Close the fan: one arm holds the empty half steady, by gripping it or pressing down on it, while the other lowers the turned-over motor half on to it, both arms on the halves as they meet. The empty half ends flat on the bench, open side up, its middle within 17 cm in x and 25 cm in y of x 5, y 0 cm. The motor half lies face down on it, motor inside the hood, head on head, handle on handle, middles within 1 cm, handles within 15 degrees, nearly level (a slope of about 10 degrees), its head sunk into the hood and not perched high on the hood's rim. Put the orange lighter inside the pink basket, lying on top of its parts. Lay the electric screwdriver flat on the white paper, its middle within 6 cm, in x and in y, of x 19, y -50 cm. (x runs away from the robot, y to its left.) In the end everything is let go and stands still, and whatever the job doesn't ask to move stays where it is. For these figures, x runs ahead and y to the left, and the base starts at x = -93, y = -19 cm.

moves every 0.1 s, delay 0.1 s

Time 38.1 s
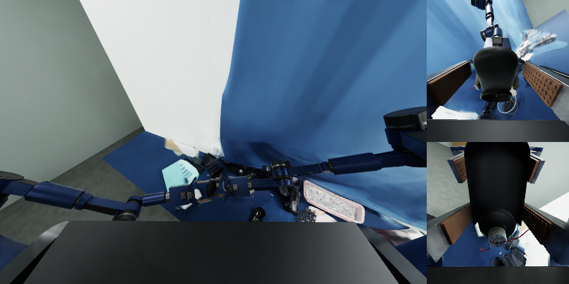C545 R497647319407534510487441580068 L500638312598503518513559420076 E500545

L500501500500500500478
L500501500500500500478
L500500500500500500485
L500500500500500500493
L500501500500500500493
L500501500500500500493
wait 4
R500501500500500500514
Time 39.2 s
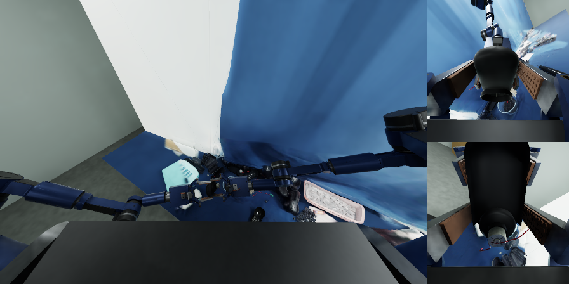C545 R497647319407534510487441580068 L500638312598503518513559420062 E500545

R500501500500500500508
R500501500500500500507
hold
hold
hold
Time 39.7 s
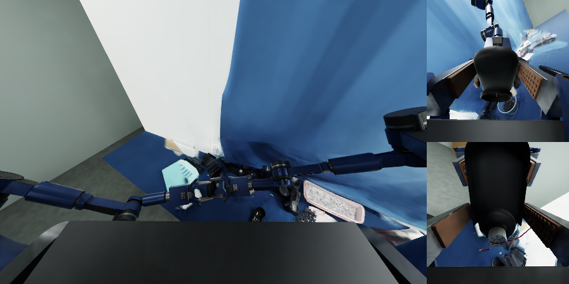C545 R497647319407534510487441580074 L500638312598503518513559420062 E500545

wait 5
R509497500
R528490499
R541486497
R533490498
R515497500
R504500501
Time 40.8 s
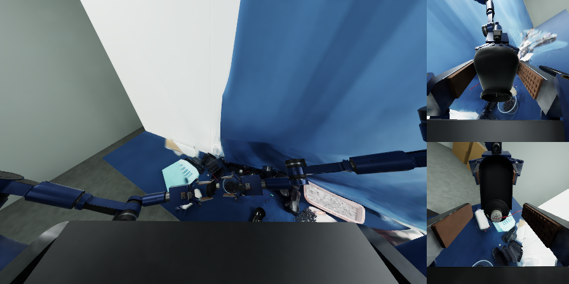C545 R510643318407534511488441580074 L500638313598503518513559420062 E500545

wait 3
R501503501501500499500
R504511506502501496500
R508522513504503492500
R512532518505504488500
R518539519505504484500
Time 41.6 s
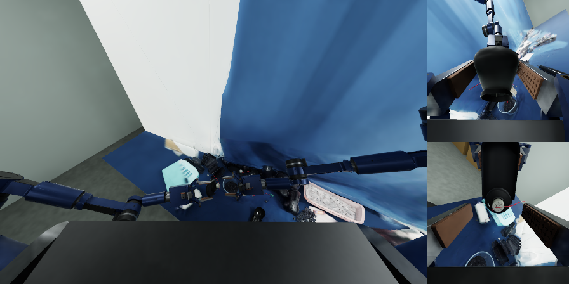C545 R513649322411542515484439577074 L500638313598503518513559420062 E500545

R524545518506503481500
R532550516505502479500
R538552511504501477500
R544553504503498475500
R549551496500496474500
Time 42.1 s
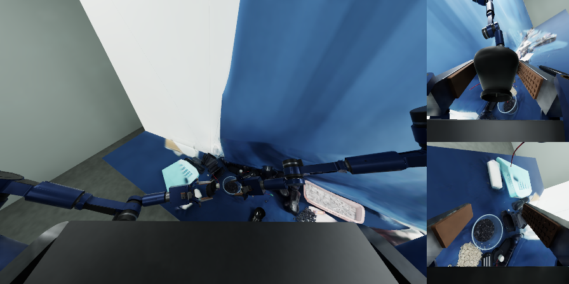C545 R531676330435572524462442572074 L500638313598503518513559420062 E500545

R552546488497495474500
R552539481495493475500
R551532476494492477500
R548525473492491480500
R544518471491490482500
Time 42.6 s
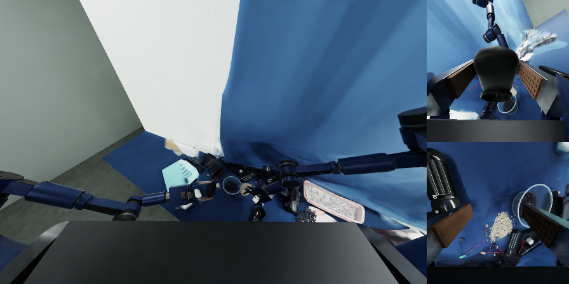C545 R560698321473596511432473568074 L500638313598503518513559420062 E500545

R538512473491491485500
R529506477492493489500
R521503483495495492500
R512502489497497495500
R503501496
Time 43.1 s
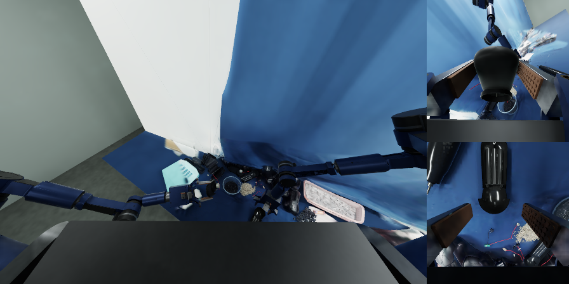C545 R576702309495600496420499559074 L500638313598503518513559420062 E500545

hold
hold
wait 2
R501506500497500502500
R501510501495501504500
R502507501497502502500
